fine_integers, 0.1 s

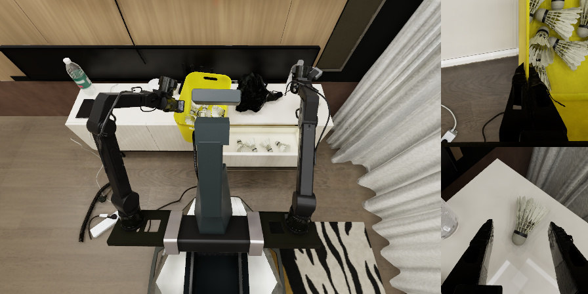R 603 -494 130, 52 -67 -52, -78 -63 3, 54. L 431 183 180, 56 -13 -82, -15 -99 5, 3. Camera -198 -29 950, 48 1 -88, 2 -100 0
60333,-49393,12978,21803,-10250,12044,5353,43115,18277,18008,29045,-1881,9041,299

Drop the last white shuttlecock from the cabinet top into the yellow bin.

60818,-50697,10775,21591,-10476,12208,5438,43118,18275,18011,29049,-1890,9069,0
